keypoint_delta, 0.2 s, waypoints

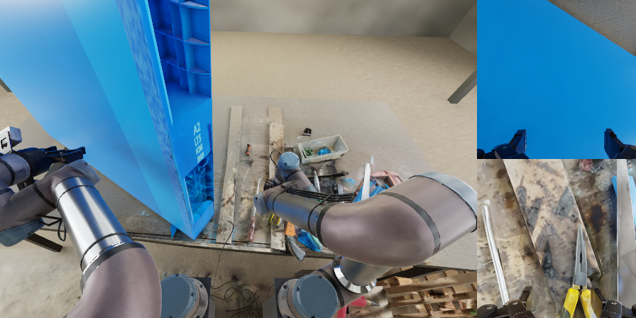R 202 915 478, 0 100 0, 91 0 -42, 68. L -542 526 449, 2 56 83, -100 0 3, 87. Camera 990, 2 78 62, 100 -2 0

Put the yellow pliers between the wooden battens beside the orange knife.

R516508461505501498496501500 L500500500495500500504500500
